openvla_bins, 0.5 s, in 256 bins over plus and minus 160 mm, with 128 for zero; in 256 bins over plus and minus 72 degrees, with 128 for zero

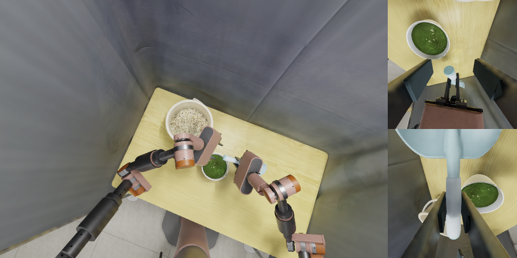R 189 142 889, -13 -19 97, -32 94 14, 18. L 93 93 854, 44 23 87, 48 -88 -1, 58. Camera 1117, 0 -18 -98

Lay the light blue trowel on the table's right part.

215 156 166 101 138 107 0 60 54 160 149 97 173 255
